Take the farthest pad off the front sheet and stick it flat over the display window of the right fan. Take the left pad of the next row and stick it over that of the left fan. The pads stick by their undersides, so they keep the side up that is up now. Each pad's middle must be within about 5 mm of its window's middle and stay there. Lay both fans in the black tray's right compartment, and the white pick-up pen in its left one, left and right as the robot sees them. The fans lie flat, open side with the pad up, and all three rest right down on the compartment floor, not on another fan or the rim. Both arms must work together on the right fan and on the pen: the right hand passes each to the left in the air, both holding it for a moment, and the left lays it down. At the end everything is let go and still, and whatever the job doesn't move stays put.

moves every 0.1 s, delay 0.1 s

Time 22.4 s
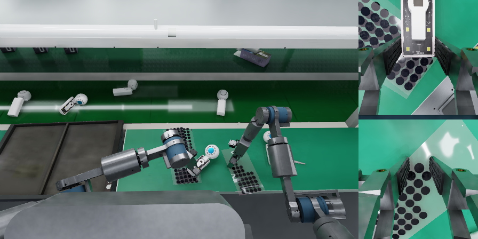C549 R566734389491599507551499586030e592668313 L521727376526594521570496429045e431648318

R500500500500501500489
R500500500500500500481
R500500500500500500487
R501500500500500500493
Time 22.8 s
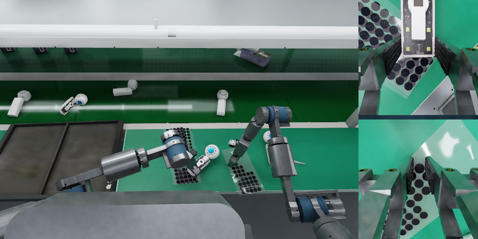C549 R565733389490599507551499586016e592668313 L521727376526594521570496429045e431648318

hold
hold
hold
R500500500500500500505
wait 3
R500495499
R500489500
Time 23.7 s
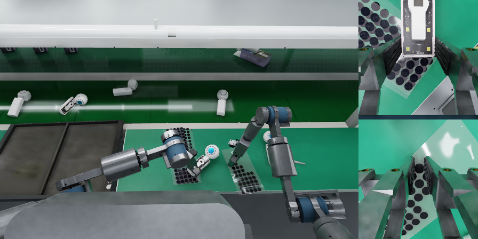C549 R565733389490599507551499586014e592668313 L521727376526594521570496429045e431648318

R498481500
R496475499
R489467497500499501500
R483461496
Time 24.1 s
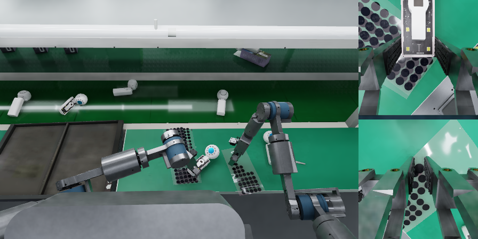C549 R564724387491599505551500586014e591666315 L521727376526594521570496429045e431648318

R477467495501491504500
R473475494502482507500
R475486493502480508500
R478494494502480508500
